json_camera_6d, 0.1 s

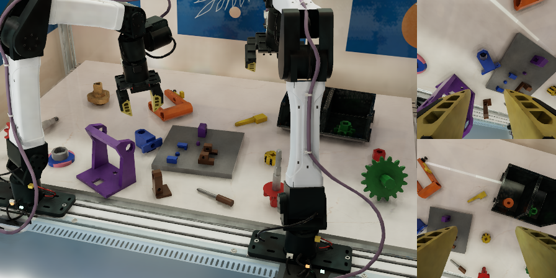R 164 -180 1355, 1 59 81, 100 0 -1, 93. L -162 -73 1331, 8 83 55, 96 -21 18, 51. Camera 756, 0 -85 -52
{"right": {"position": [0.164, -0.180, 1.355], "rotation": [0.009, -0.808, 0.589, 1.000, 0.003, -0.012], "gripper": 0.093}, "left": {"position": [-0.162, -0.073, 1.331], "rotation": [-0.263, -0.517, 0.815, 0.962, -0.208, 0.179], "gripper": 0.051}}

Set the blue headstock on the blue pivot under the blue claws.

{"right": {"position": [0.164, -0.180, 1.355], "rotation": [0.008, -0.808, 0.589, 1.000, 0.002, -0.010], "gripper": 0.093}, "left": {"position": [-0.157, -0.065, 1.357], "rotation": [-0.511, -0.470, 0.720, 0.859, -0.317, 0.402], "gripper": 0.050}}
